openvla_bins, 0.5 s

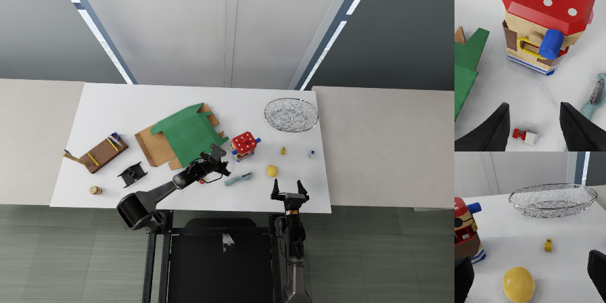R 273 140 945, 1 -84 55, 100 5 6, 100. L -24 44 1003, 41 -15 90, 77 58 -26, 45. Camera 1108, 3 -32 -95

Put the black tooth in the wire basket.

128 128 128 128 128 128 255 138 113 117 148 151 180 116
